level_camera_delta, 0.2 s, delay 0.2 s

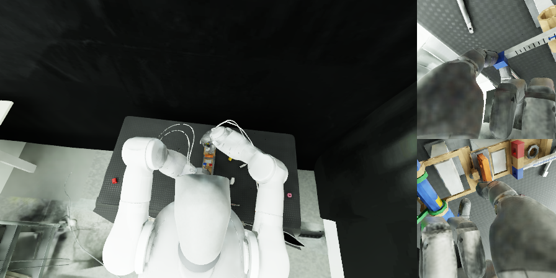R 23 1099 452, 6 97 -23, 44 -23 -87, 19, tips -40 -83 194, -37 -107 193, -21 -77 97, -3 -80 91, 17 -87 79. L -11 1128 241, -1 100 -2, 100 1 1, 7, tips -39 93 188, -39 106 190, -20 80 100, 0 82 92, 19 85 84. Camera 1242, 2 90 43, 100 -2 0

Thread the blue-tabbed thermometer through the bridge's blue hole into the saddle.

R500500500500500500501t500500500m500500500 L499500504500499500493t500500500i500500500l500500500
